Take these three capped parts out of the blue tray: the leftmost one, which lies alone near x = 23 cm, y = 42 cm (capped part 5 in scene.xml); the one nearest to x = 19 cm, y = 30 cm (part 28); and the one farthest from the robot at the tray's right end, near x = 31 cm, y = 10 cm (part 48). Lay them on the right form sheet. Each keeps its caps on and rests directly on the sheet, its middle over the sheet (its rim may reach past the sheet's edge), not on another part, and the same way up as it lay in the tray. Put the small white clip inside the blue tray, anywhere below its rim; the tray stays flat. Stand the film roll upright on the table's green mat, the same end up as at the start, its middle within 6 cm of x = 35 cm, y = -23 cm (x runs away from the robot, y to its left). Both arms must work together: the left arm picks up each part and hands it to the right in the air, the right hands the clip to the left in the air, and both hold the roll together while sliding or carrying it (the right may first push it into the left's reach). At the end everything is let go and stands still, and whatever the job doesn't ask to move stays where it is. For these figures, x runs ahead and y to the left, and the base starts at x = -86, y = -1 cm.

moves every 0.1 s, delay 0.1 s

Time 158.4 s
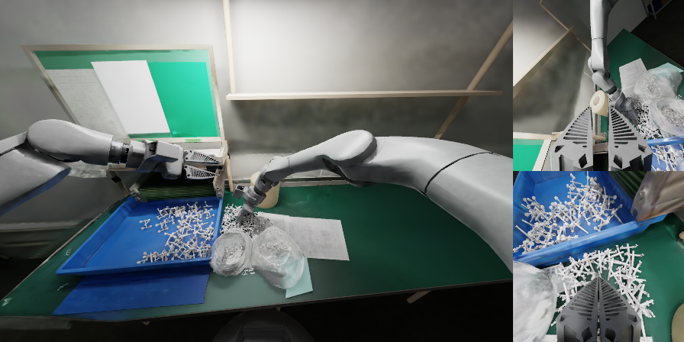C532 R468660378452588503521509597000e560545321 L461570364571547552503573431038e378549239 E500533

R499499502
R500500501
R501501501499500500500
hold
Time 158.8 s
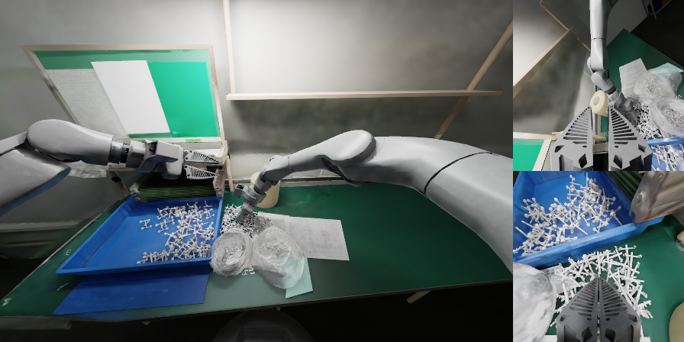C532 R468659379451587503521509597000e560545321 L461570364571547552503573431038e378549239 E500533

R501503501
R501504500
R501504500
R502504500
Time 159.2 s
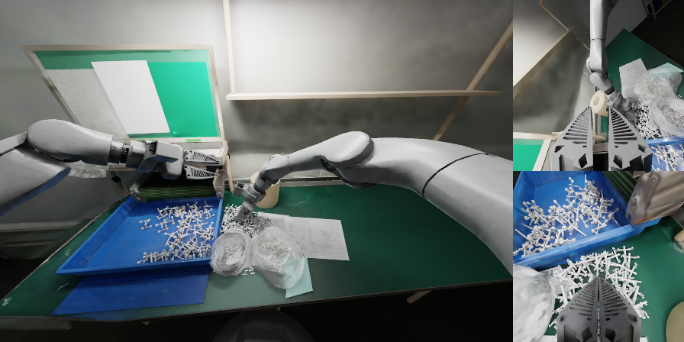C532 R468658380451587503522509597000e559546321 L461570364571547552503573431038e378549239 E500533

R503504500
R502504499
R502503500
R502503501
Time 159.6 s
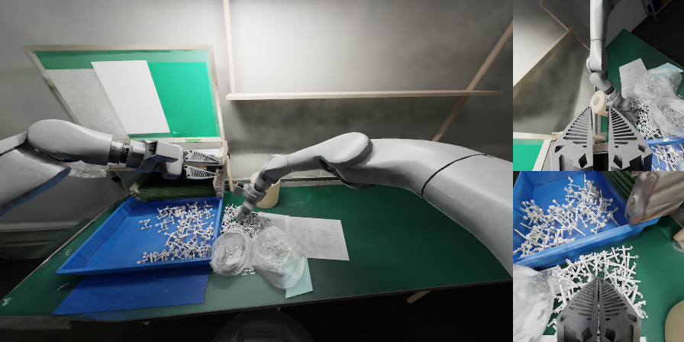C532 R468658380451587503522509597000e558546321 L461570364571547552503573431038e378549239 E500533

R502504500
R501504498
R501503498
R501503498
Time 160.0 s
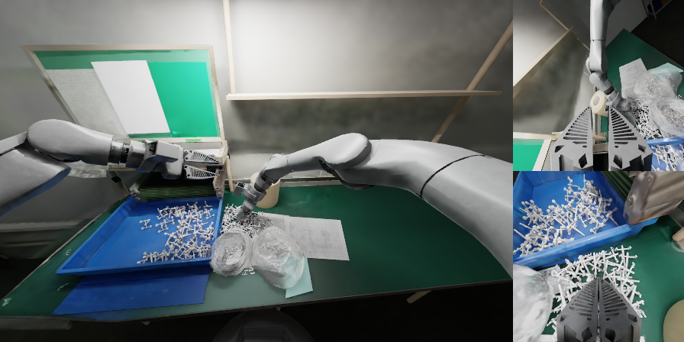C532 R468659381451587503522509597000e558547321 L461570364571547552503573431038e378549239 E500533

R501503498
R501503498
R500503499
R500502499
R500502499
R500500500
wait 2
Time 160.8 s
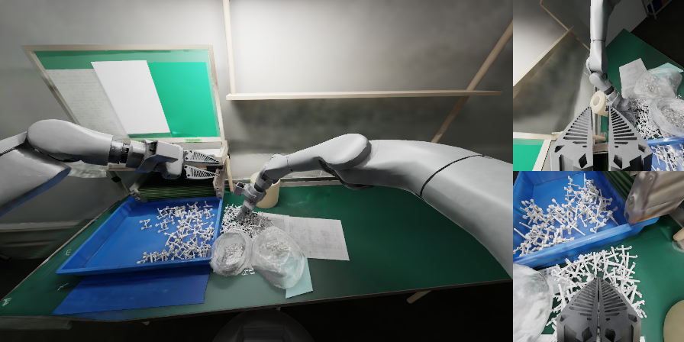C532 R468659381451587503521509597000e558546321 L461570364571547552503573431038e378549239 E500533

hold
R501496500
R501492499
R502489499500502499506
R501487502501504499506
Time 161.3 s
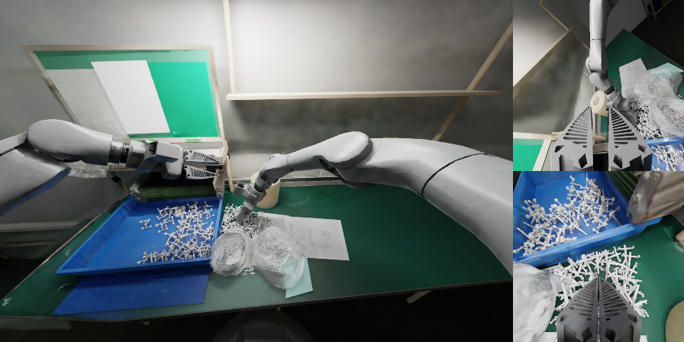C532 R469658379452588502521509597000e559545321 L461570364571547552503573431038e378549239 E500533

R499488501501508498509
R499492499501510497509
R500494498501510497506
R500495499500505498500
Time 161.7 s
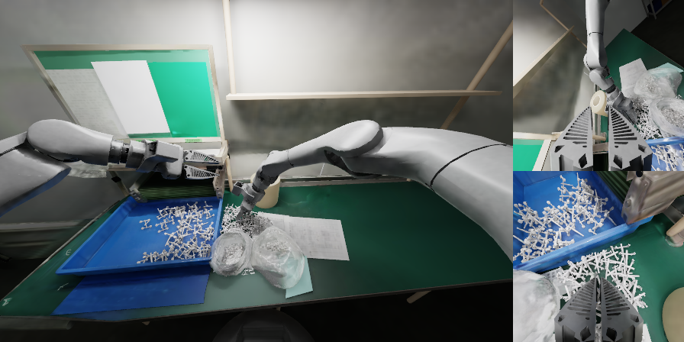C532 R469656378456589508532507595008e560540322 L461570364571547552503573431038e378549239 E500533

R500495500500505498508
R498495500501507498508
R497495498501507498505
R499496499501506498500
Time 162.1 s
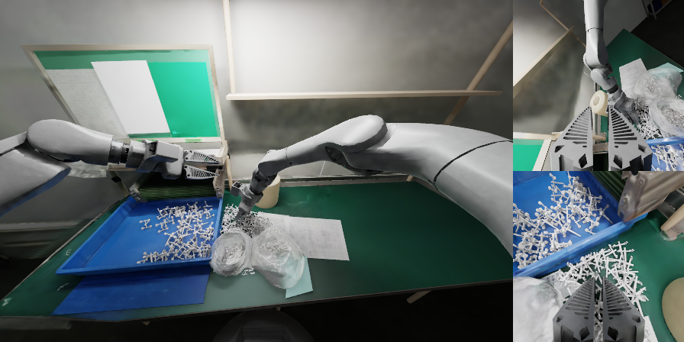C532 R469655377460591512540506592016e560538322 L461570364571547552503573431038e378549239 E500533

R499496500501506498500
R499496499500505499500
R499496499500504499508
R498495500500505498508
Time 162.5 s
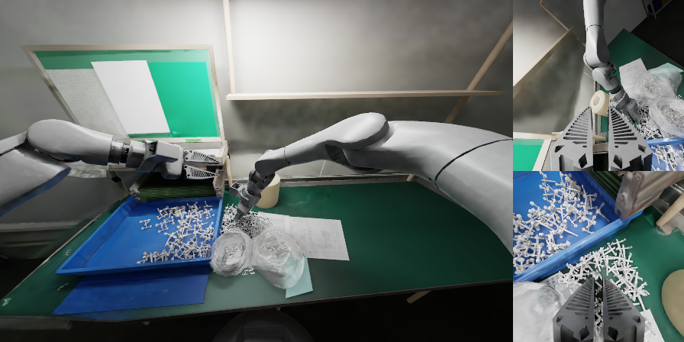C532 R470655377464592515546504589018e560537322 L461570364571547552503573431038e378549239 E500533

R498495499501506498500
R497495499501505498500
R498496498500505498500
R498496500500505499500
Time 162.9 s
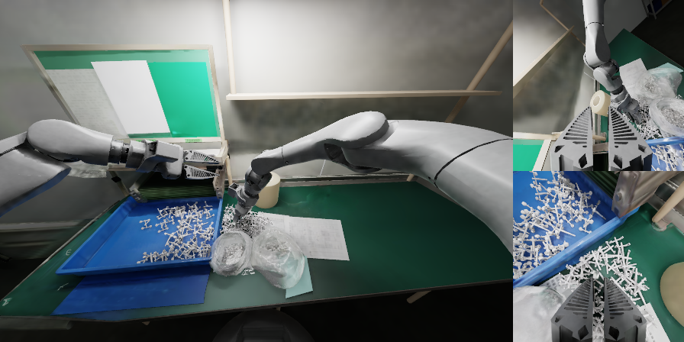C532 R470655376468593518553502585023e559537322 L461570364571547552503573431038e378549239 E500533

R498496500501505499500
R498497498501505498500
R498497498500504499500
R498497499
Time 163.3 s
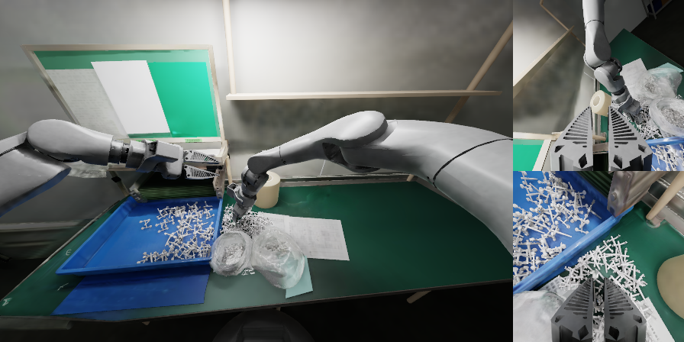C532 R470654376471593521558499581023e557537322 L461570364571547552503573431038e378549239 E500533

R498498500
R498498500
R498498500
R498498500
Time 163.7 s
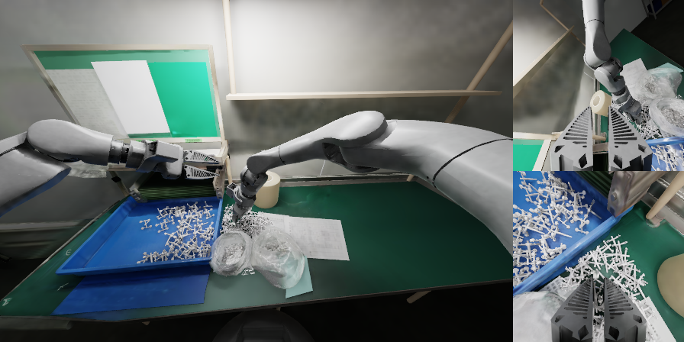C532 R469654375472594521559500581023e557537322 L461570364571547552503573431038e378549239 E500533

hold
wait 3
R500500501500497501500
R500500502501494502500
R501500505502489503500
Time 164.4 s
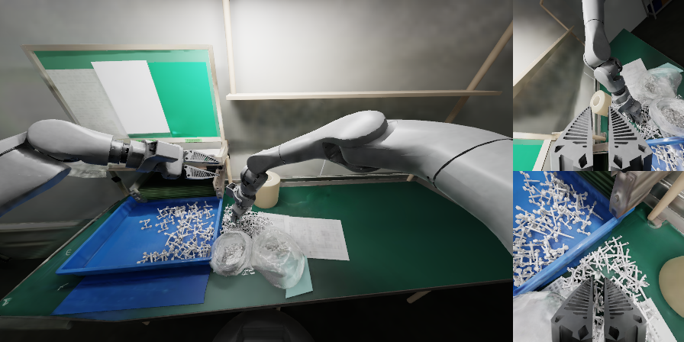C532 R469654375469593520556501583023e558537322 L461570364571547552503573431038e378549239 E500533

R502499506502485505500
R502499507503483506500
R501499507503483506500
R500499506502483506495
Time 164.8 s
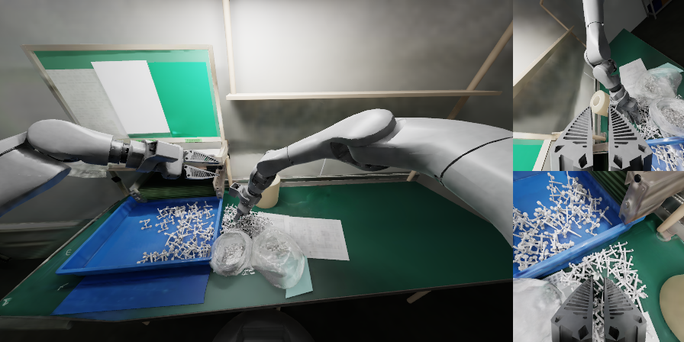C532 R469654376460590515538501592023e563536322 L461570364571547552503573431038e378549239 E500533

R501498507502484506495
R502500506502489504500
R502502504501490504500
R501503503501489504500
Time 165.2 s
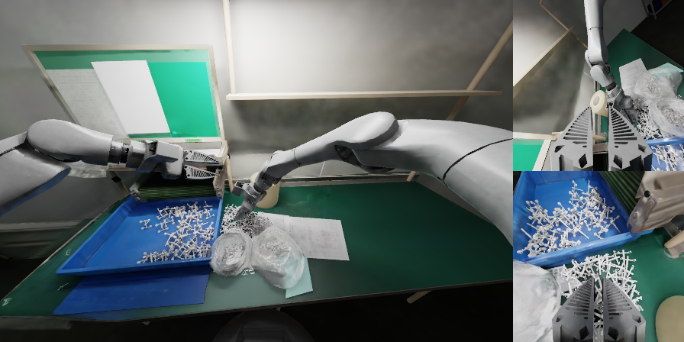C532 R468653378451587509519501598018e566537322 L461570364571547552503573431038e378549239 E500533

R502504503501490503500
R501504501501494502496
R501505500501496501495
R501506499500496501500
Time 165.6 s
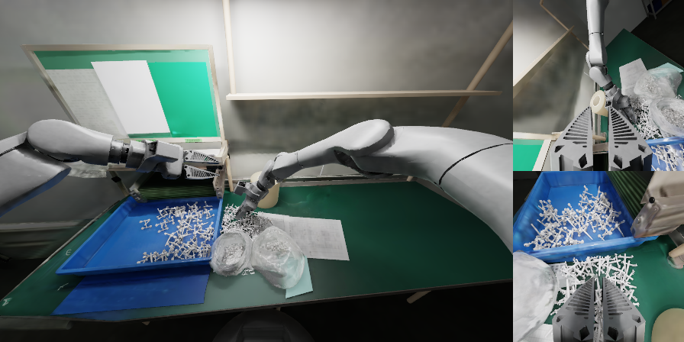C532 R468653379447585504509500600015e566540322 L461570364571547552503573431038e378549239 E500533

R502506500500497500500
R501506499500497500500
R501505498
R501506499
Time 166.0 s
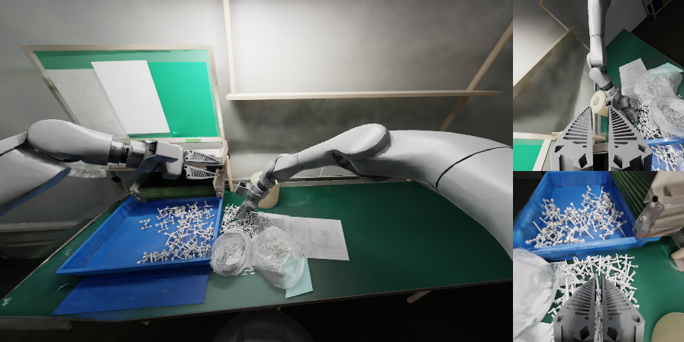C532 R468654379446584503505500600013e566542322 L461570364571547552503573431038e378549239 E500533

R501506498
R501506498
R501506498
R501505498
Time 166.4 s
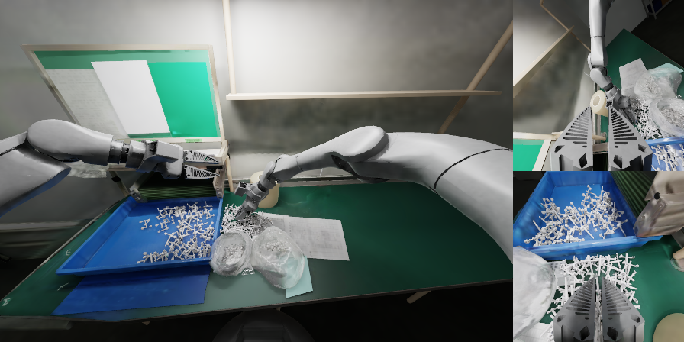C532 R468655379446584503505500600013e566543321 L461570364571547552503573431038e378549239 E500533

R502504498
R502503499
R502503499
R501503499
R500502499
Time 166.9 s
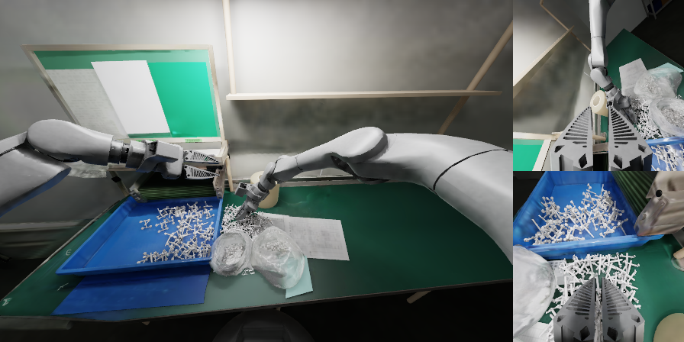C532 R469656379446584502505500600013e565544321 L461570364571547552503573431038e378549239 E500533

R500502499
hold
hold
hold
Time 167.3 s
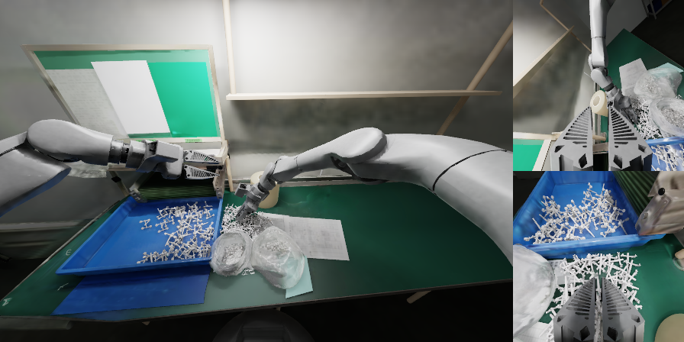C532 R469656379446584502504500600013e565544321 L461570364571547552503573431038e378549239 E500533

hold
R500501500
R500502500
R500503500
R500503500
R499503500
R499503500
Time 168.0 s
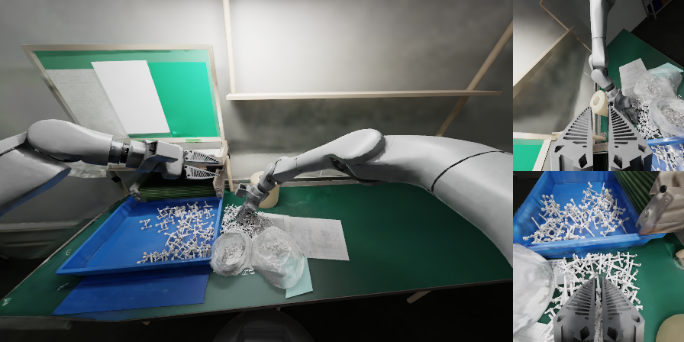C532 R469657379446584502504500600013e565544321 L461570364571547552503573431038e378549239 E500533

R499503500
R500503500
R500504500
R500504500
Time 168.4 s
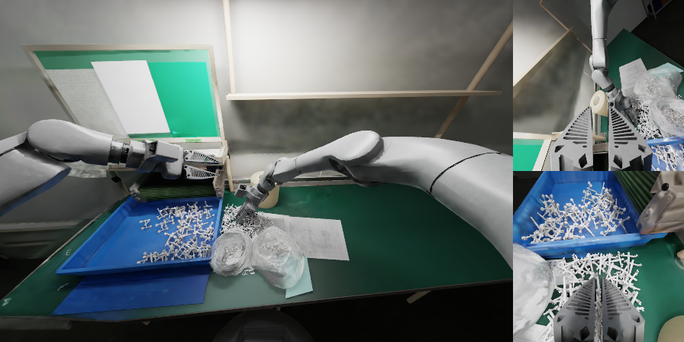C532 R468657379446584502504500600013e564545321 L461570364571547552503573431038e378549239 E500533

R500500500
R500500500
hold
hold
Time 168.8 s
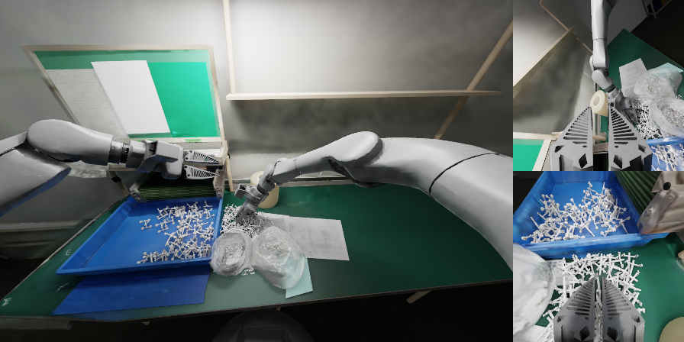C532 R468658379446584502504500600013e564546321 L461570364571547552503573431038e378549239 E500533

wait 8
R500501500
hold
R500502500
R500503500
R500503501
R500504500
R500504499
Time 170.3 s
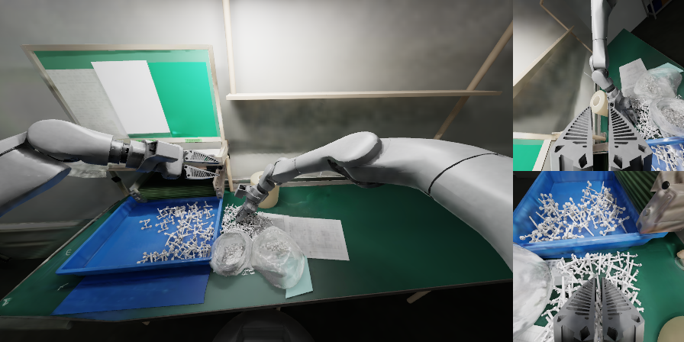C532 R468658380446584502504500600013e564546321 L461570364571547552503573431038e378549239 E500533

R500505498
R500500500
hold
hold
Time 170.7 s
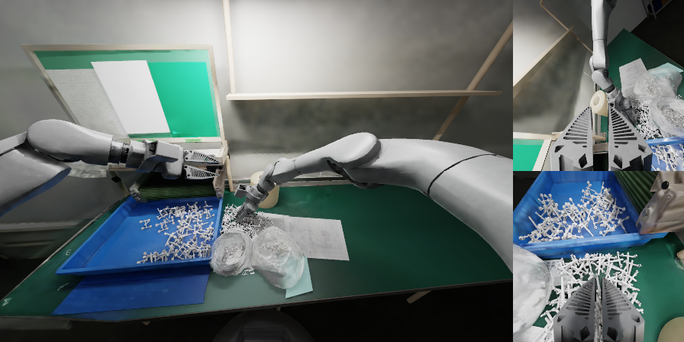C532 R468658380446584502504500600013e564546321 L461570364571547552503573431038e378549239 E500533

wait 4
R500502500
R500502500
R500503499
R499504498
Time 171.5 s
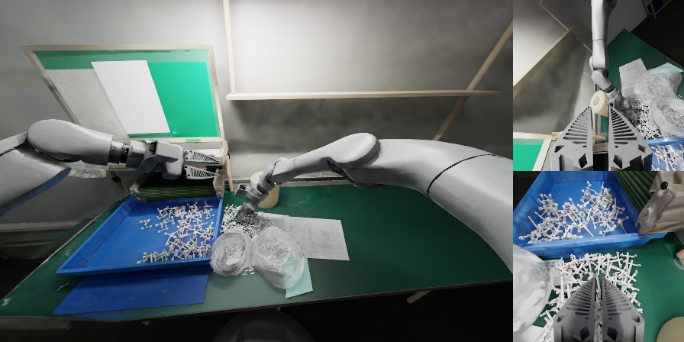C532 R468658380446584502504500600013e563546321 L461570364571547552503573431038e378549239 E500533

R499504499
R500503499
R500503500
R500503499
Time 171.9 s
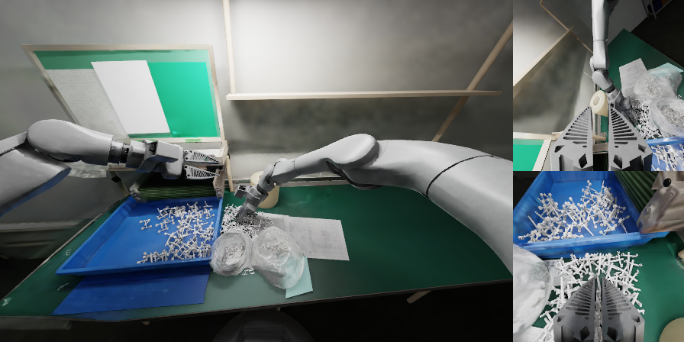C532 R468659380446584502504500600013e563547321 L461570364571547552503573431038e378549239 E500533

R500504499
R500504499
R500504500
R500503500
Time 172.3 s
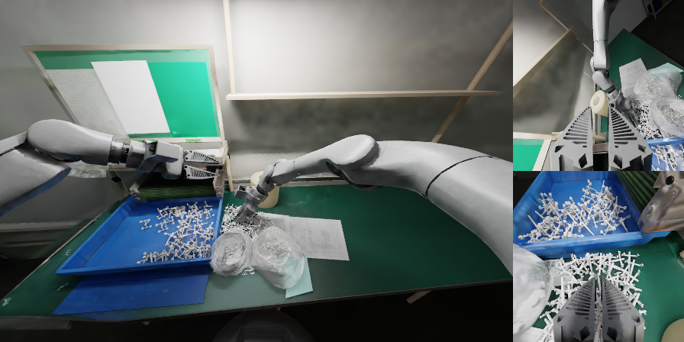C532 R467659379446584502504501600013e563547321 L461570364571547552503573431038e378549239 E500533

R501502500
R501502500
R501502500
R501502500
R501502500
R501502500
R501502501
R501501501
R501501501501500500495
R501501501501500500495
R501500502500500500495
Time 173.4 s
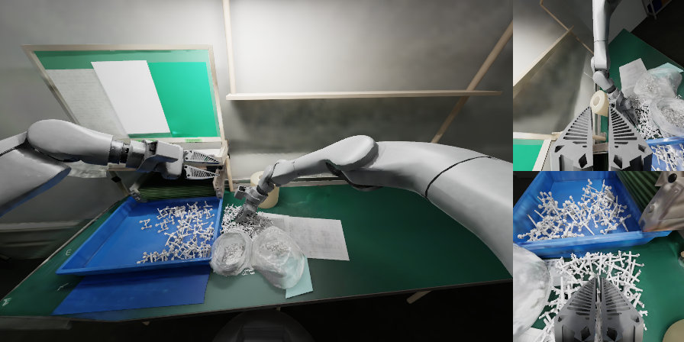C532 R468660379446584502504500600007e563548321 L461570364571547552503573431038e378549239 E500533

R500499502
hold
R498501498
R499501498
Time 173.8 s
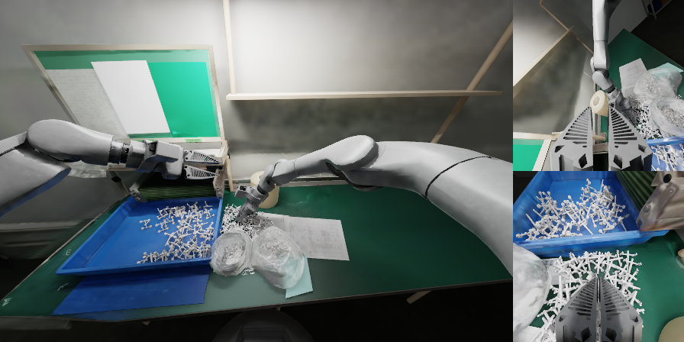C532 R468660380446584502504500600004e563548321 L461570364571547552503573431038e378549239 E500533

R499501499500500500508
hold
hold
hold
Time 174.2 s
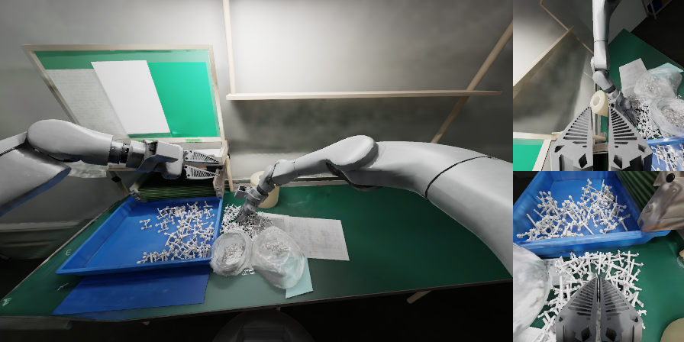C532 R468660380446584502504500600004e563548321 L461570364571547552503573431038e378549239 E500533

hold
R500500501
R501500502
R501500502
R502500503
R502500502
R502500502
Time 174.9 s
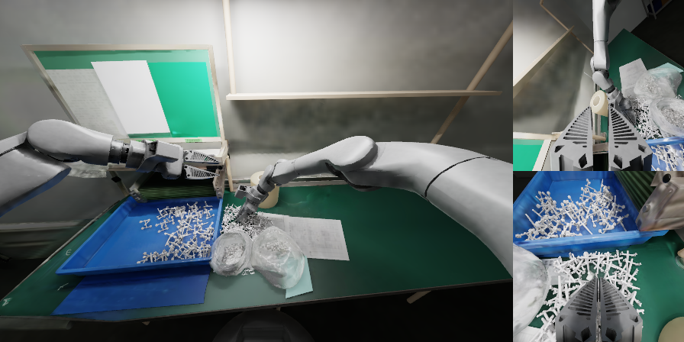C532 R468660381446584503505500600004e563548320 L461570364571547552503573431038e378549239 E500533

R502501502
R502501502
hold
hold
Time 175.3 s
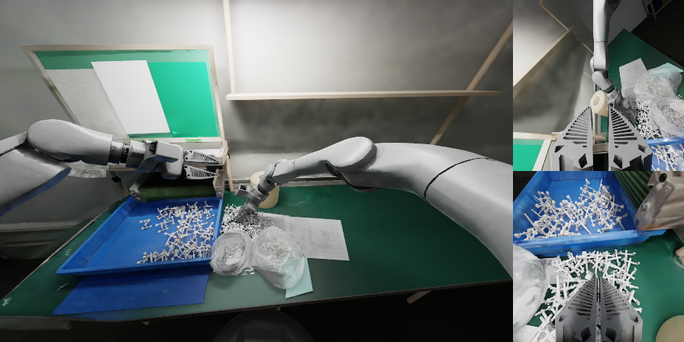C532 R469660381446584503505500600004e563548320 L461570364571547552503573431038e378549239 E500533

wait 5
R500500500500500500514
R500500500500500500508
hold
hold
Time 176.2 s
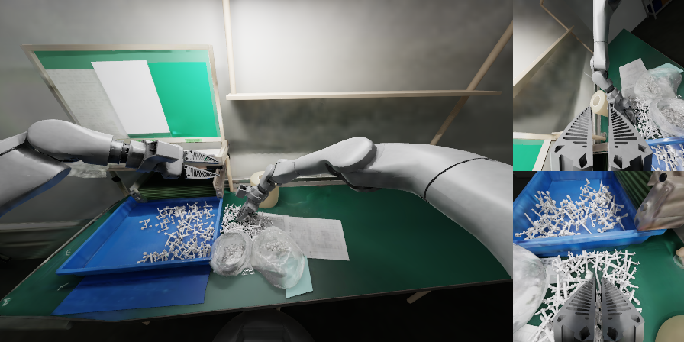C532 R469660381446584503504500600012e563548320 L461570364571547552503573431038e378549239 E500533

hold
hold
hold
hold
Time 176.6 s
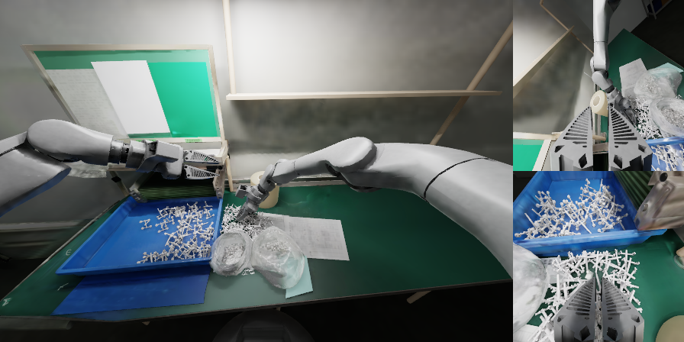C532 R469660381446584502504500600012e563548320 L461570364571547552503573431038e378549239 E500533

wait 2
R501498501
R502495501
R503493501
R504492502
R504492503
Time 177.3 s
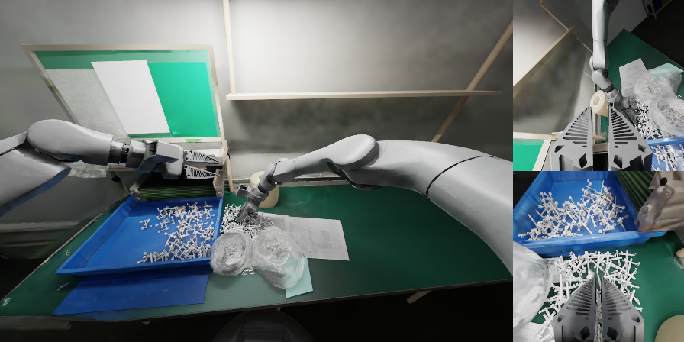C532 R469658381446584502503500600012e564547321 L461570364571547552503573431038e378549239 E500533

R504491503
R504489502
R504488502
R503489501500504500500
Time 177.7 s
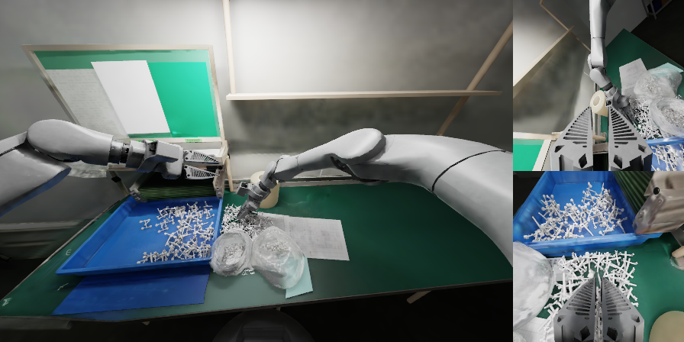C532 R471655380446584502503500600012e566543321 L461570364571547552503573431038e378549239 E500533

R502491500500506500500
R501494497500509500506
R499496496500511500506
R499498494499510499500
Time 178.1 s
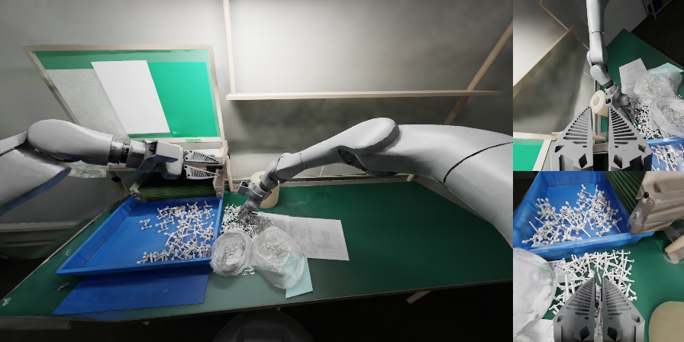C532 R471653380447585507513500599015e569539322 L461570364571547552503573431038e378549239 E500533

R499497497499506500500
R498497498500506500505
R498498498500508500505
R498498496500507500500
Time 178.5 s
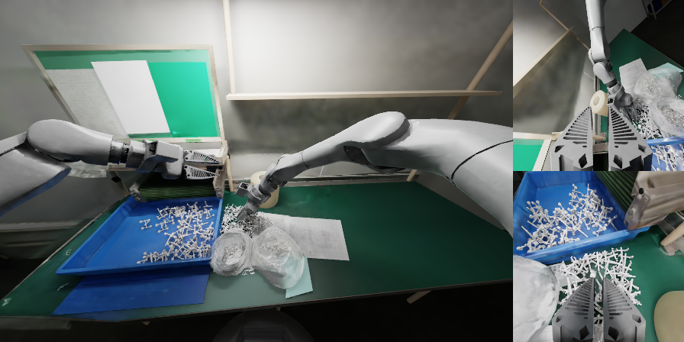C532 R471653378449585512523500597019e571536322 L461570364571547552503573431038e378549239 E500533

R499498497500507500500
R499498497500506500500
R499498498499505500500
R499498498499505500500
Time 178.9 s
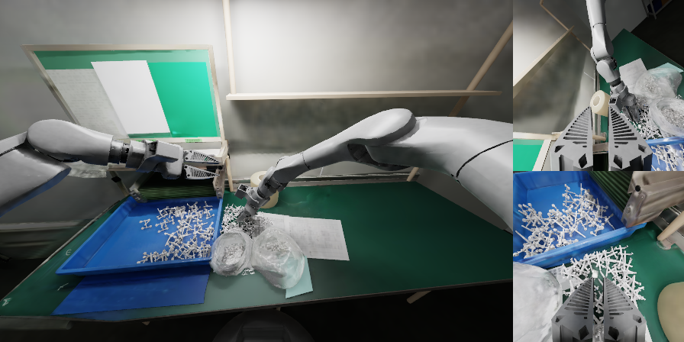C532 R471654376451585516531500595021e573535322 L461570364571547552503573431038e378549239 E500533

R498498499500505500500
R498498498500504500500
R499498498500504500500
R499498498500505500500
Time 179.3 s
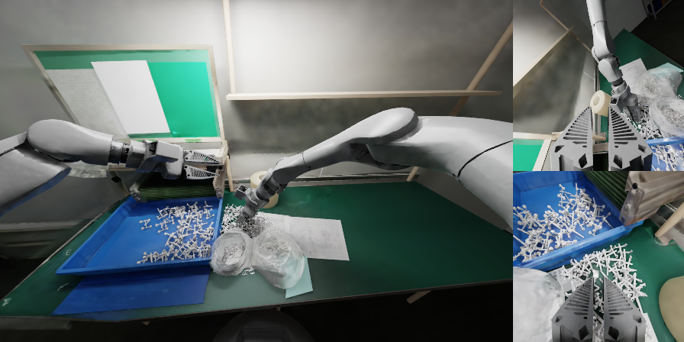C532 R471654375452586520537500593021e573535322 L461570364571547552503573431038e378549239 E500533

R498498498500505500500
R498498498499504500500
R499498498499503500500
R499499498500504500506
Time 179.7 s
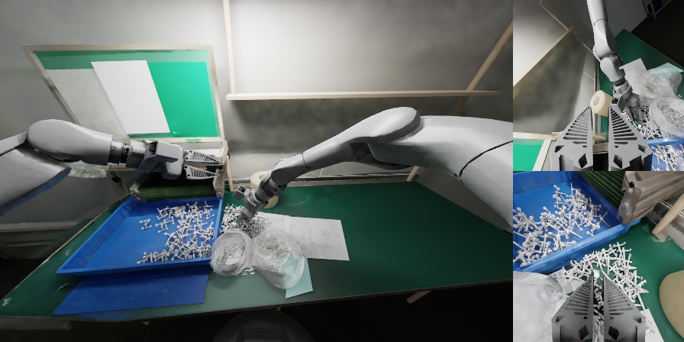C532 R471654375453586522542500591021e573535322 L461570364571547552503573431038e378549239 E500533

R499499498500505500506
R498499497500504500500
R498499498499503500500
R499499498
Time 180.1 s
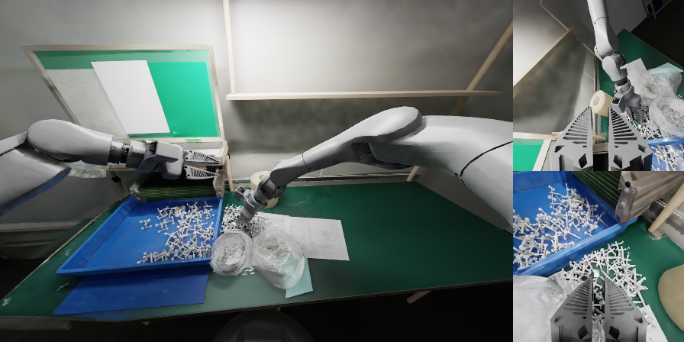C532 R471653374455586524547499588026e574535322 L461570364571547552503573431038e378549239 E500533

Re502505500
Re502505500
hold
hold
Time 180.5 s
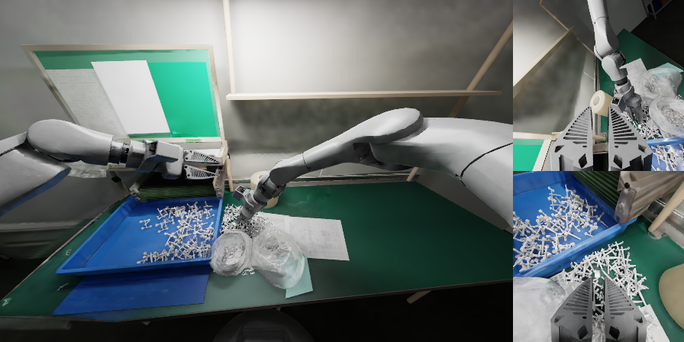C532 R471653374455586524547500588026e574536322 L461570364571547552503573431038e378549239 E500533

hold
hold
hold
hold
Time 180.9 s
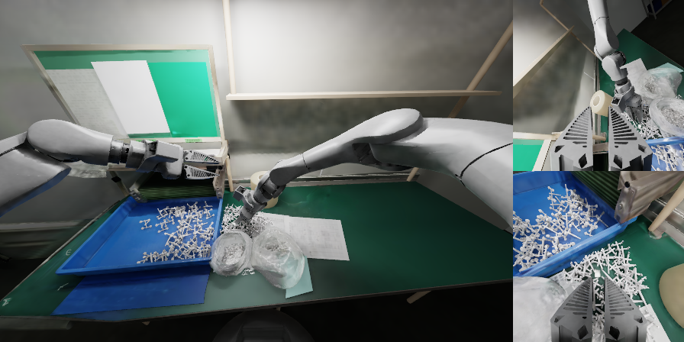C532 R471653374455586524548500588026e574536322 L461570364571547552503573431038e378549239 E500533

hold
hold
R498500501
R497500501499500501500
R497500501
